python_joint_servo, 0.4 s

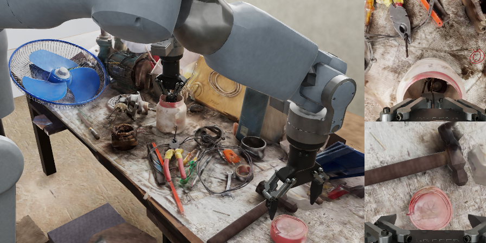R joints -133 -23 70 67 25 -4 -59, 441 -579 66, 0 0 -100, 97 -25 0, 100. L joints -29 -89 83 -59 -10 -1 69, 526 -73 55, 0 0 -100, -51 86 0, 3. Camera -109 -893 627, 55 66 -51, 77 -64 0
right.servo_j([-2.327, -0.400, 1.215, 1.171, 0.443, -0.065, -1.035])
right.gripper.move(0.100)
left.servo_j([-0.506, -1.560, 1.453, -1.036, -0.174, -0.017, 1.205])
left.gripper.move(0.003)

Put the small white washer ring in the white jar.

left.servo_j([-0.503, -1.565, 1.452, -1.025, -0.172, -0.018, 1.212])
left.gripper.move(0.018)
